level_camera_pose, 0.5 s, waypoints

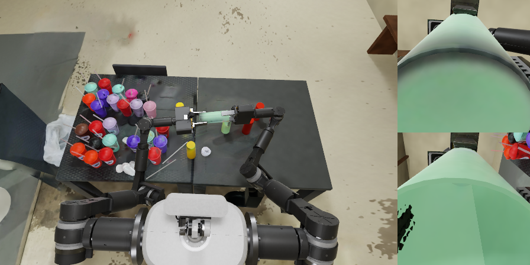R 129 1000 662, -100 2 -9, 1 99 11, 56. L 33 1002 653, 100 -2 9, 9 0 -100, 52. Camera 1413, 1 87 50, 100 -1 0
R532750416400502491501599511056 L508751413600498509509500400052

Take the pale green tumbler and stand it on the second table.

R532750415400503491502599511016 L508751413600499509509500400080
